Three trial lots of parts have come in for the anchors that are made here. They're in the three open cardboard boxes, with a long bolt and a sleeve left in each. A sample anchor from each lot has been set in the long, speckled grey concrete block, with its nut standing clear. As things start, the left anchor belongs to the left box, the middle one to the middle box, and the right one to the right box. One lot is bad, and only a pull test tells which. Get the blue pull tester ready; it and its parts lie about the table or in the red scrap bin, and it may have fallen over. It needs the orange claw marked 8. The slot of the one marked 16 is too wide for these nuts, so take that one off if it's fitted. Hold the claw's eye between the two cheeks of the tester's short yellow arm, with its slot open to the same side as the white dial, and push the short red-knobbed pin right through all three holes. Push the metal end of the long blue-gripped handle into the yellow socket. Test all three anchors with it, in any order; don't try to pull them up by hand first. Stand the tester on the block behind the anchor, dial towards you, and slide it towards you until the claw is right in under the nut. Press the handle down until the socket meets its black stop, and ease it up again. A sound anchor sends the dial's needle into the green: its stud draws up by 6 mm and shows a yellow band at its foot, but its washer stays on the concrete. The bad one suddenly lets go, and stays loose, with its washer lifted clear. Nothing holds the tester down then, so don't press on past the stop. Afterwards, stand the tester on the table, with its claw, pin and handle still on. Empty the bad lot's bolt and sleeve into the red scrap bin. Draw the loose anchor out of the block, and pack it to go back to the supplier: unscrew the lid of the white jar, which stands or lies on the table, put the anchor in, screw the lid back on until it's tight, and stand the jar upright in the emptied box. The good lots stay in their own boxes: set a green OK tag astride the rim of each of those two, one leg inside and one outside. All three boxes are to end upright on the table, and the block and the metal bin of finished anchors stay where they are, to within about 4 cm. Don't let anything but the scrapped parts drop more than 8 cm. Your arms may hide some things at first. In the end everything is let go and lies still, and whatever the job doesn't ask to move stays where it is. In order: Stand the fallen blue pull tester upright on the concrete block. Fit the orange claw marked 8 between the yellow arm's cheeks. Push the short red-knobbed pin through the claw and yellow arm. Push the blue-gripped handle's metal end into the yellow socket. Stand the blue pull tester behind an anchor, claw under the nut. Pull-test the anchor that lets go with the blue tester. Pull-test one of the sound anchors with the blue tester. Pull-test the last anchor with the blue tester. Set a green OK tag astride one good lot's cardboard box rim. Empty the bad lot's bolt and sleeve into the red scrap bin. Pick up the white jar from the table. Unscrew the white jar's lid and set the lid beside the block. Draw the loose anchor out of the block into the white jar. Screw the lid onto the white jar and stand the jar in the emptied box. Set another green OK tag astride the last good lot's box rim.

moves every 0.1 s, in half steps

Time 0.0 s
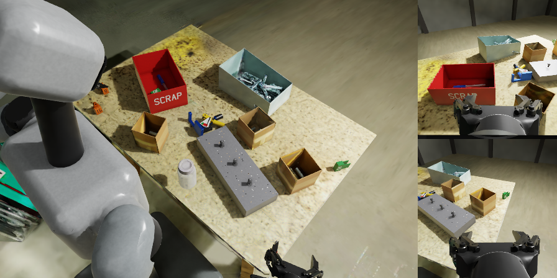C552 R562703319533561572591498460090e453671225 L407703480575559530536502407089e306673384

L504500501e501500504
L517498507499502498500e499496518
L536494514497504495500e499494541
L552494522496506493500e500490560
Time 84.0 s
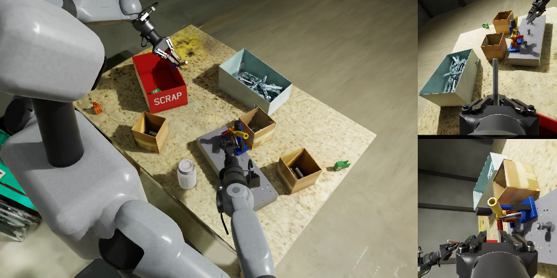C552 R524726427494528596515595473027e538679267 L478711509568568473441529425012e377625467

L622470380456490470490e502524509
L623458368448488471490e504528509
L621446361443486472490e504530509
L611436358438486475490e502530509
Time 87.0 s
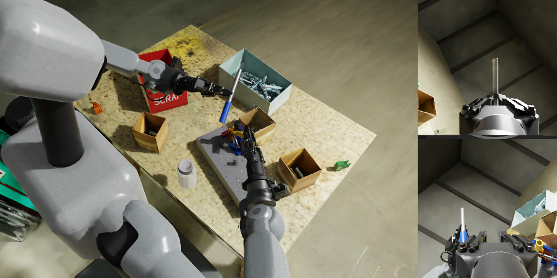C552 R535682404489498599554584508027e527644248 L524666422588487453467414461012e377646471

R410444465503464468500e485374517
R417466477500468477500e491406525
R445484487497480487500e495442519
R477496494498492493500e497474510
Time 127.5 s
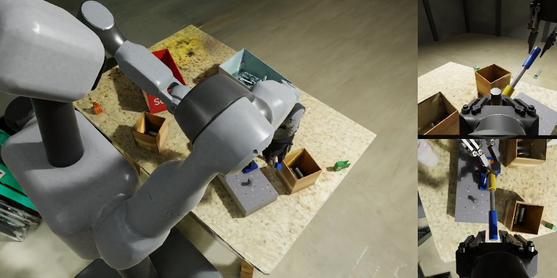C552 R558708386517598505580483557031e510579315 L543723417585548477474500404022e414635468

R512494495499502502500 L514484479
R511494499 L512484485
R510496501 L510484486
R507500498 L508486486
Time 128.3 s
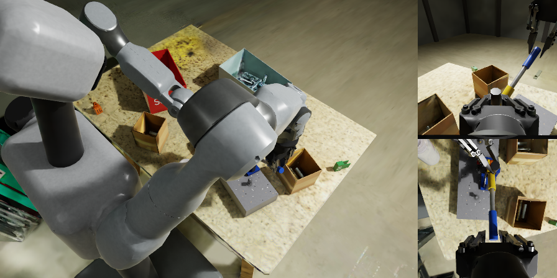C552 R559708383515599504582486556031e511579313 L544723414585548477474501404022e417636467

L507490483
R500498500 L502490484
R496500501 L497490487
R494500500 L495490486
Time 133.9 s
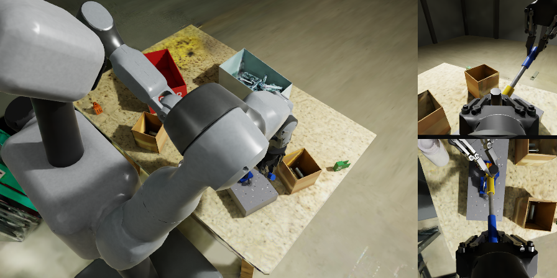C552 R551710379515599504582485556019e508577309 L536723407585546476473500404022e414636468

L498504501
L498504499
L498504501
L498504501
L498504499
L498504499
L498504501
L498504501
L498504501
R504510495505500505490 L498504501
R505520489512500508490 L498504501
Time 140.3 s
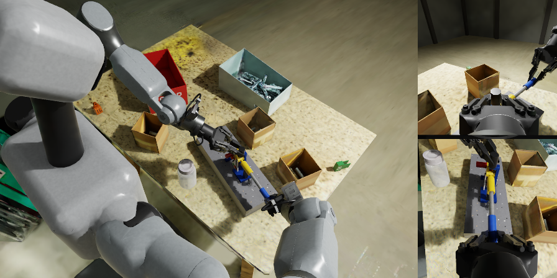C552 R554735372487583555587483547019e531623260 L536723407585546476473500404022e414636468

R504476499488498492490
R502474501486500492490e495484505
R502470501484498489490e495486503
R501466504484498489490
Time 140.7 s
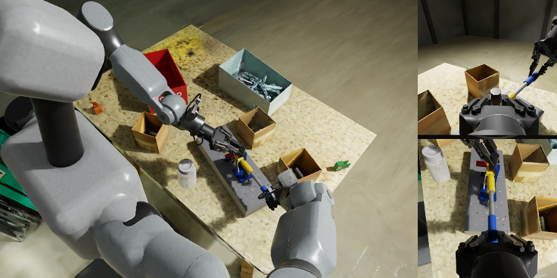C552 R554730372492589546586483548019e530618262 L536723407585546476473500404022e414636468

R501474504489498493490
R498476506489498493490e500488508
R496474505486500492490e501486513
R498470508484500489490
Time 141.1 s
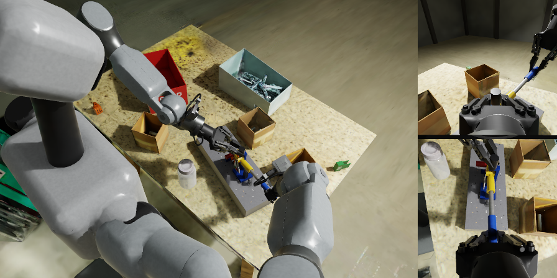C552 R554725373497593537585483550019e530614265 L536723407585546476473500404022e414636468

R498470508484498489490
R498478508489498493490
R498478508488498492490
R495474509486500492490
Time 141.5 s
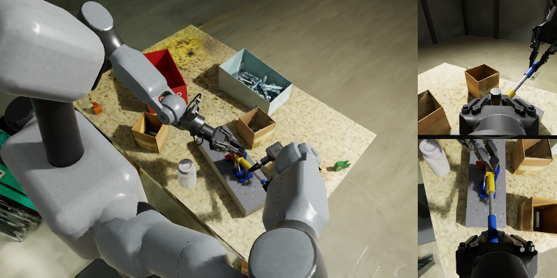C552 R553721374502596528584484551019e529606273 L536723407585546476473500404022e414636468

R495470511484498489490
R495470511482498489490e471426575
R495478509488498492490e469430568
R500478508488498492490
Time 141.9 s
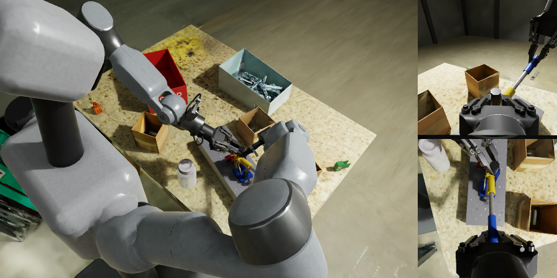C552 R552716376507598518583484554019e524594285 L536723407585546476473500404022e414636468

R498478508484500491490
R497474512482500491490e457438584
R496472514482500491490e444434593
R500480508486498492490
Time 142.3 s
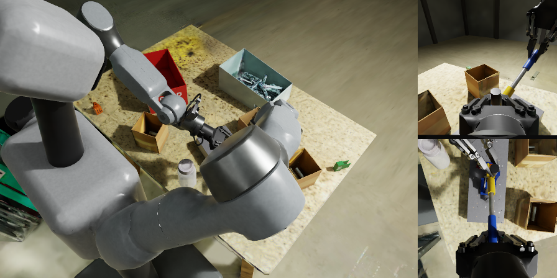C552 R551711378513599507582485555019e517584298 L536723407585546476473500404022e414636468

R507484506491498494514 L505496504
R511484507495500496513e464472548 L510492509
R521486514496502499511e466474557 L521492514
R538486514496504499500 L528492518
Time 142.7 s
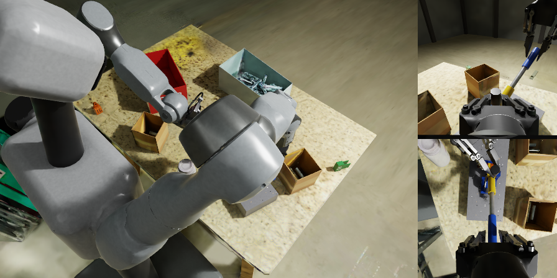C552 R552709379513599503582487556031e512580307 L538723408585547475472500404022e414636468

R537490518 L534490522
R527494516499502502500e495498534 L527490516
R527490516498504501500e494496538 L527486516
R531486515496506501500 L529482516
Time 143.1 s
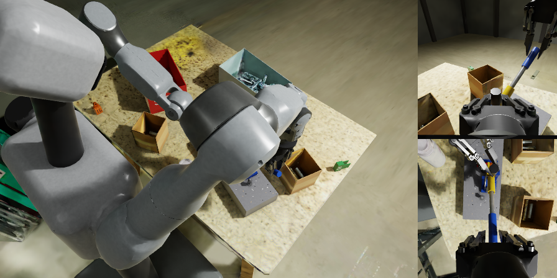C552 R557708381511599501584490554031e512580313 L542723410584548476472500404022e417636467

R530488519 L529480516
R526492505499504504500 L528480503
R522494494498504506500 L530482489
R527496485498506506500 L529482477
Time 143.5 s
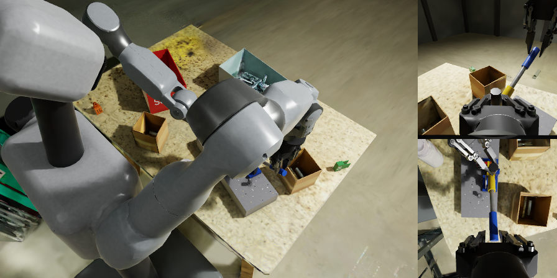C552 R560708381507600499585495552031e514581315 L546723410584548477473500404022e419636466

R524496482498506506500 L526482474
R522496479499506504500 L522482471
R522496479499504504500 L522482471
R522496479496504505500 L522482471
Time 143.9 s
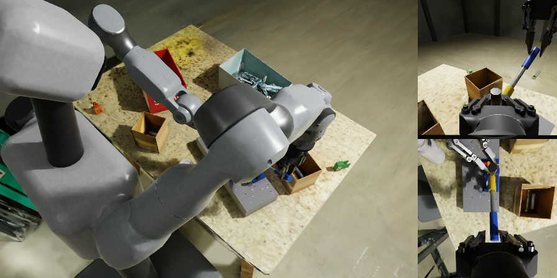C552 R563708375503600496587500549031e516583314 L549723405584548477473500404022e424636465

R522496479496506505500 L524482471
R521496483499506504500 L521482475
R521496483499504504500e518512480 L522482473
R520498481499504504500e520514479 L522482473
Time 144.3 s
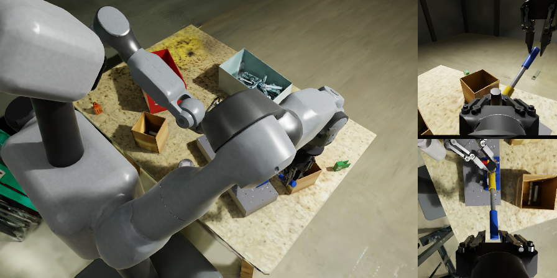C552 R566708370499600493588504547031e518584313 L551723401584548477473500404022e428637463

R516498486501506504500 L520482472
R517496484499506504500 L519482476
R519496484 L521484477
R518498486499504502500 L518484478
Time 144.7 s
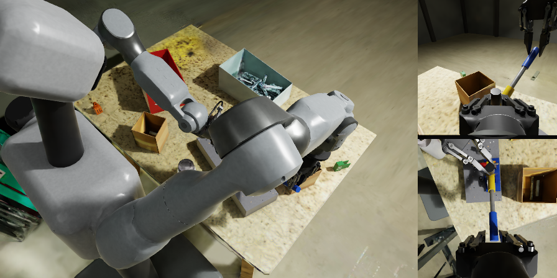C552 R568708367495600492590508544031e520586311 L554723396584548477473500404022e432638462

R516498488e519514484 L518484480e506516500
R515496490499502502500e519516482 L515484483e504518501
R509496496499502504500 L515484483
R513496497 L514484485
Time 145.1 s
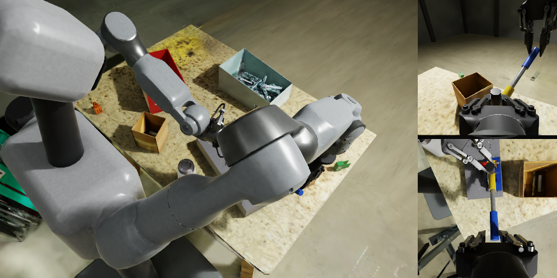C552 R570708364493599491590510542031e523588309 L555723394585548477473500404022e433640461

R511496499 L511484489
R507498498502502501500 L509484490
R507498496499504502500e509508488 L509486488e499516504
R508498494 L508486486e499520504
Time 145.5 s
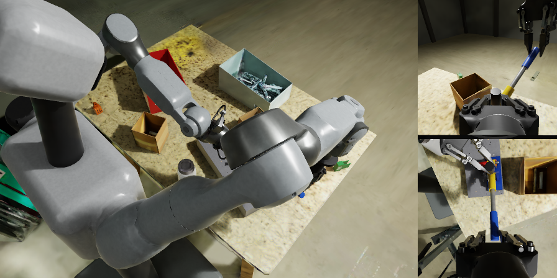C552 R570708362492599490590512541031e524589308 L556723392585548477473501404022e434642461

R507498498 L508488488
R505498497501502502500 L506488487
R505498495 L506488485
R509498498 L506488487
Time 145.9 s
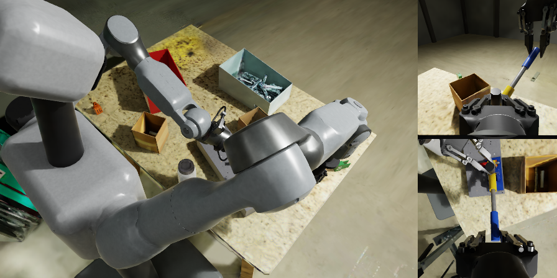C552 R570709361490599490591513540031e525589307 L556723391585548477474501404022e434644461

R504498499 L501490488e496516505
R501498498 L497490487e492520506
R497498497 L495492488
R495498496 L495490486
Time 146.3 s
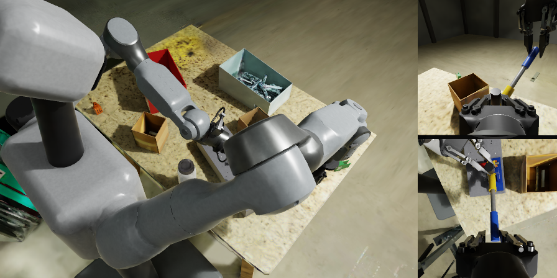C552 R569709360490599490591513540031e524589306 L555723390585547477474501404022e433646462

R496500499 L495492488
L497492489
L500490492
R504496501 L502490494e497508503
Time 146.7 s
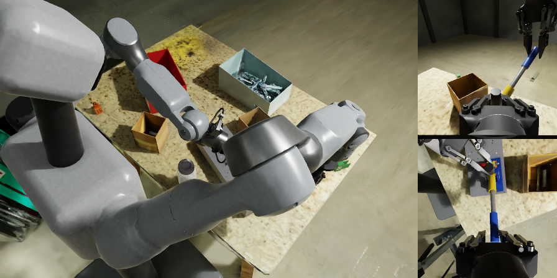C552 R569709360490599490591513540031e524589305 L554723389585547477473501404022e433646462

R504496501 L502490494e497508503
L502492494
L504490495
L504490495
L504490495
L504490495
L504490495
L504492495
L503492497
L502492499
L502492499
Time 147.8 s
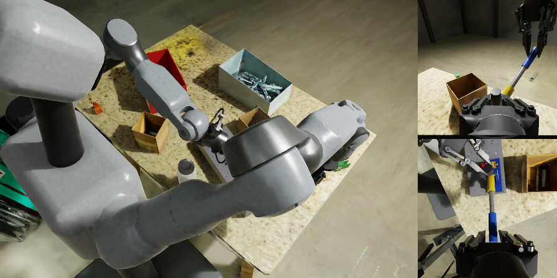C552 R569709360490599490591513540031e524589305 L554723389585547476473500404022e433647462

L502492499
L504492499
L504492499
L504492501
L504492501
R496500499 L499492498
R491500495 L493492496
R483502493 L491492495
R482504491 L493494496
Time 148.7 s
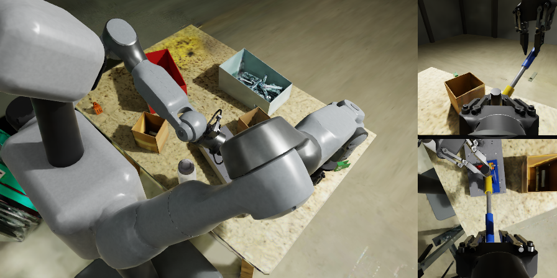C552 R568708359491599491591512540031e523588304 L552723387585547476473500404022e432647463

R482504491 L493494496
R484504491 L492494498
R485504494 L496494499
R485504494 L496494499e493512504
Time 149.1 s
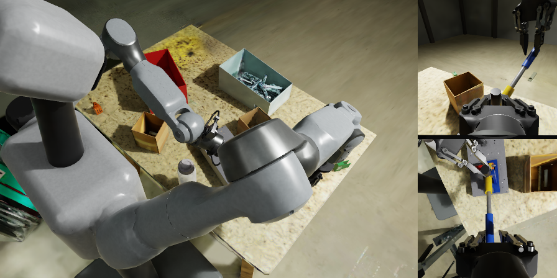C552 R566708358491599491591512540031e522588303 L550723386585547476473500404022e431647463

R486504492 L496494499e493512504
R486504492 L496494499
R485504494 L495494496
R485504494 L495494496
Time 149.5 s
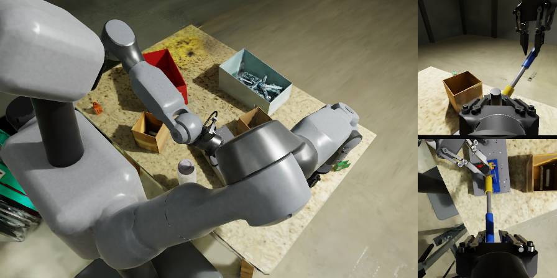C552 R565709357491599491591512540031e522587302 L549723385585547476473500404022e430649464

R485504494 L496494499
R485504494498500501492 L498494499
R487504494498500501492 L498494499
R491508495499500502470e504504493 L500498500
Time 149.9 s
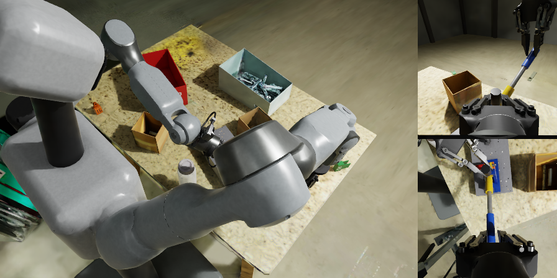C552 R563709357491599490591513540022e521587301 L548723385585547476473500404022e430649464

R493510496499500502474e506506491 L501502502
R494508498500500500482
R494506500500500500482 Le497512503
R494506500499498502482 Le498512501
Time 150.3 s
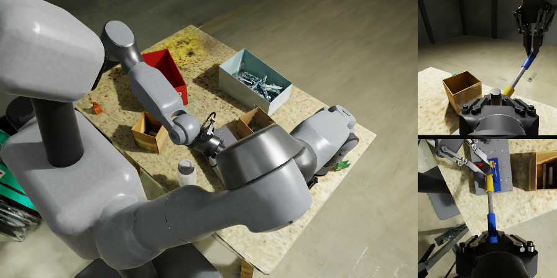C552 R563710356491599490591512539019e522588300 L548723385585546476473500404022e430650464

R496504501
R493504502
R493502502
R493502502
R493504502
R493504502
R493502502
R493502502
R493502502
R493504502
R493504502
R497514497507500504490
R500524494514500508490
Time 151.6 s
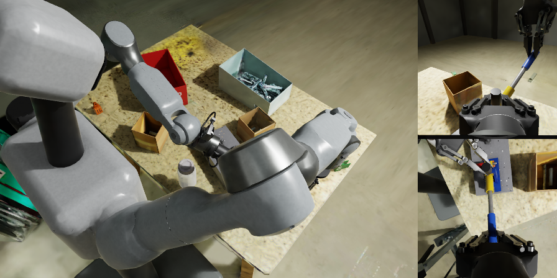C552 R564711356490599493591512540018e523589298 L548723385585546476473500404022e430650464

R499530489518500511490
R499530487518500511490
R498520493512502509490e523540444
R497520495512502509490e526548441
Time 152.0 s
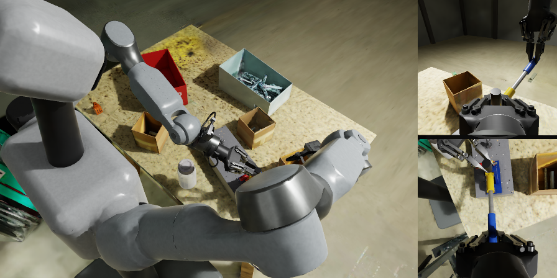C552 R565715353484599502590514541018e527596288 L548723385585546476473500404022e429650464

R499524496516500511490
R500530494518500511490
R500530494518502511490
R497522495512502508490e514552448
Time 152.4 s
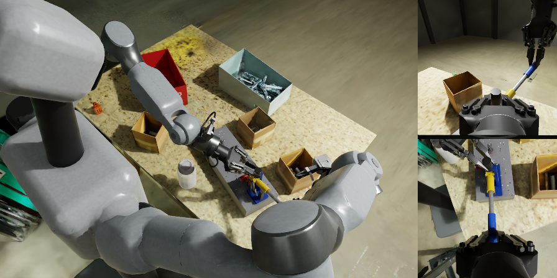C552 R565720352478597513589515543018e530604279 L548723385585546476473500404022e429650464

R497522497512502508490e515558444
R497528497516500509490
R499532496518502511490
R497534495518502511490
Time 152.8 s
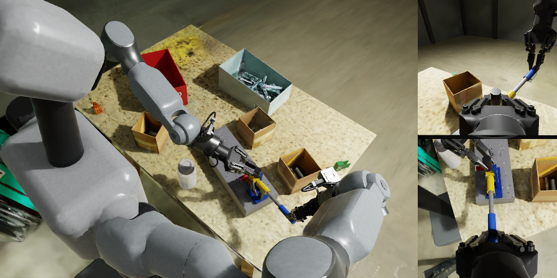C552 R566724351473594522588515545018e533614270 L548723385585546476473500404022e429650464

R497526497512502508490e510556463
R496526499512502508490e510560463
R496530499516500511490
R496532499516500511490
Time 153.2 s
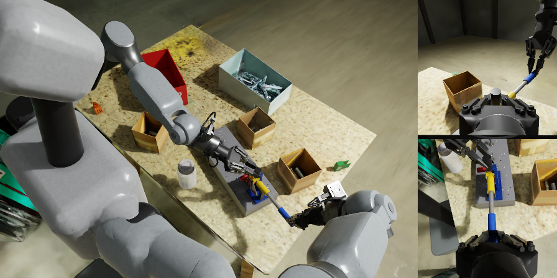C552 R566728350468590531587515546018e534624264 L548723385585546476473500404022e429650464

R496532499512502509490
R494530498512502509490e504548478
R494522498509502506490e501542480
R494520500507502506490
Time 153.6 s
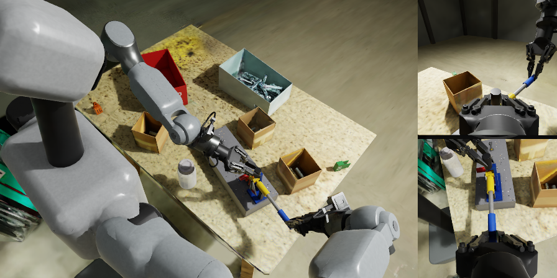C552 R566732350465586538587515547018e535631261 L548723385585546476473500404022e429650464

R494520500507500506490
R494522500509500506490
R494522500509502506490
R494520500507502506490
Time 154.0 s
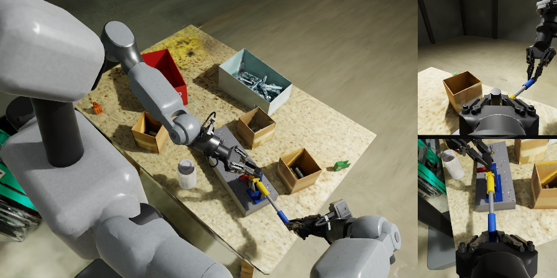C552 R566734350462582542586515548018e535635260 L548723385585546476473500404022e429650464

R493518502505502504490
R493518502505500504490
R493518502507500504490
R494516500507502506490
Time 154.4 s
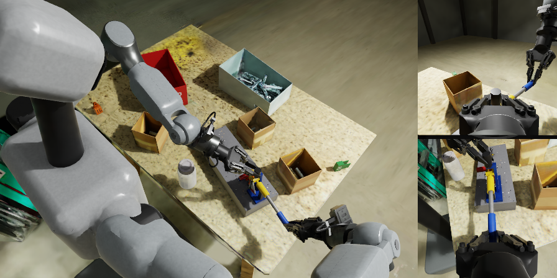C552 R566737350461580545586515549018e536637260 L548723385585546476473500404022e429650464

R494514500505502505490
R494514500505500505490
R494516500505500504490
R494516500505500504490
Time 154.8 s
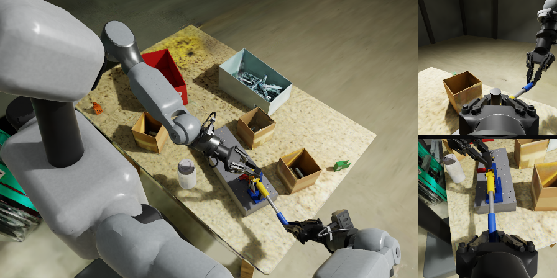C552 R566738350459577548586515549018e536639260 L548723385585546476473500404022e429650464

R493516502505500504490
R493516502505502505490
R493516502503502505490
R494514500e506494510
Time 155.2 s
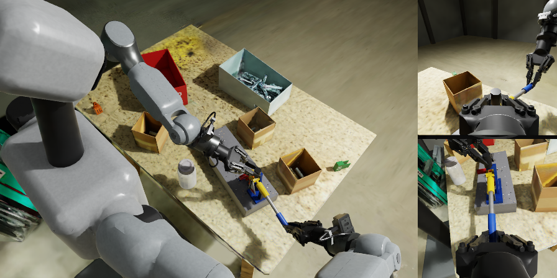C552 R566739350457575551585516550018e537639261 L548723385585546476473500404022e430650464

R494514500
R494514500
R496512501
R496512501
R494512500
R494512500
R496512501
R496512501
R494512500
R496512501
R496512501
R494512500
R493516502504502501490
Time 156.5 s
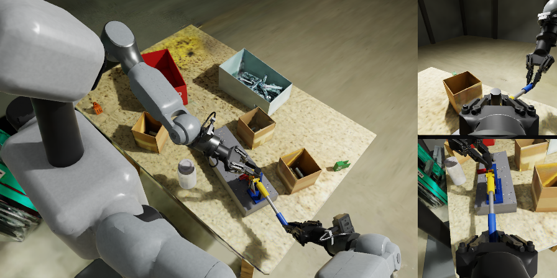C552 R566739351457574551585516550018e538638262 L548723385585546476473500404022e430650464

R493522502505502504490
R493520502
R495520503
R495520503
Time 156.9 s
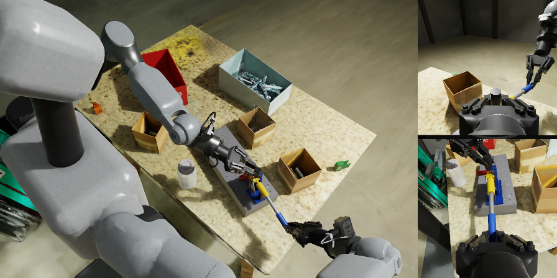C552 R566739351456572553585516550018e538639262 L548723385585546476473500404022e430650464

R495520503
R496508501493500496490
R496496499486500492490
R499486498482500489490
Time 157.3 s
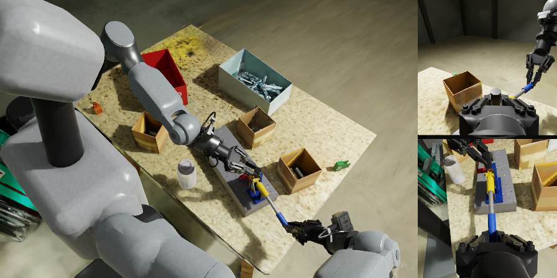C552 R566738351458577548586516549018e537637261 L548723385585546476473500404022e430650464

R499480498486500492490
R499478498486500492490
R499478498484500489490
R498476499484498489490
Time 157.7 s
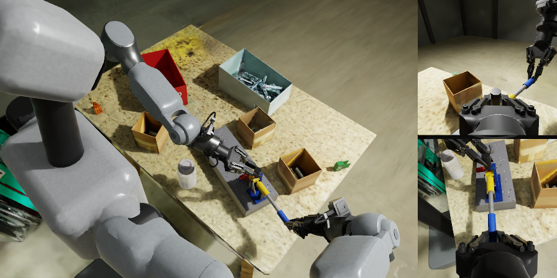C552 R566733350463584539587516546018e535631261 L548723385585546476473500404022e430650464

R498478499486498492490
R498478499484498491490
R496478501482500489490e494472507
R496476501482498489490e494474509
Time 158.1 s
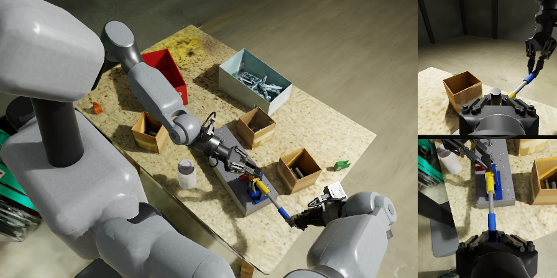C552 R566728351469590529588516545018e534624264 L548723385585546476473500404022e429651464

R498478501486498492490 Le498512501
R495476503486498492490 Le498512501
R495476505484498489490
R495474505482498489490
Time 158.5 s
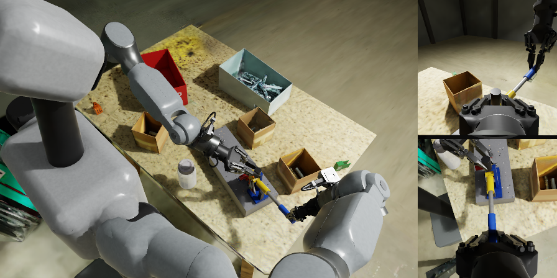C552 R565723351474595519589515543018e533618268 L548723385585546476473500404022e429652464

R495476505484498491490
R494476507484498491490
R494474509484498491490
R494474509484498491490
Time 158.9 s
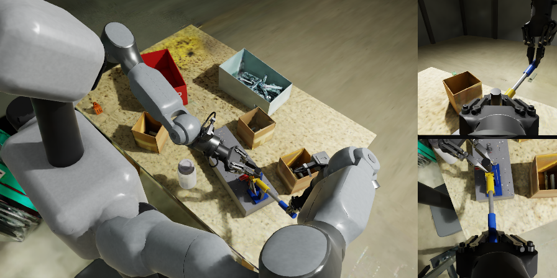C552 R565718353480598509590515541018e532609275 L548723385585546476473500404022e429652464

R494476509484498491490e485440556
R494476509484498491490e480434565
R493476511482498489490
R493478511482498489490
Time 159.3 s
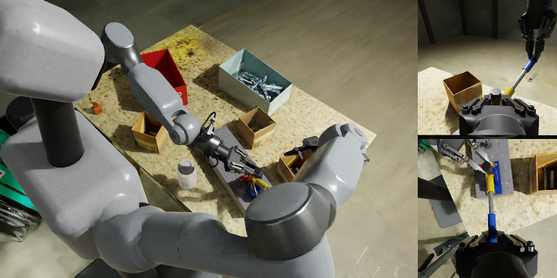C552 R564713355486599498591514540018e529599286 L548723385585546476473500404022e429652464

R493480511484496491490
R497482510489498495518e474452565 L503496503
R502484509493498496518e471454562 L507492504
R513480506493500496515 L512492508
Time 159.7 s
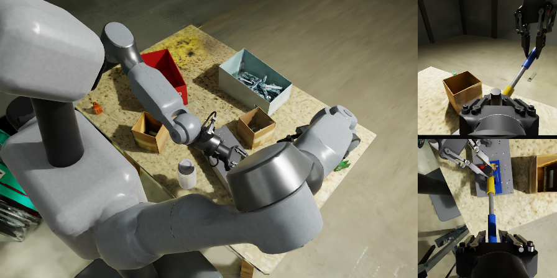C552 R563709357490599491591513540032e525591296 L548723385585547476472500404022e429652464

R521480506497500497505 L518492511
R521480508 L521492514
R518480509e490486530 L522492516
R518480511e488484536 L524492517e502508499
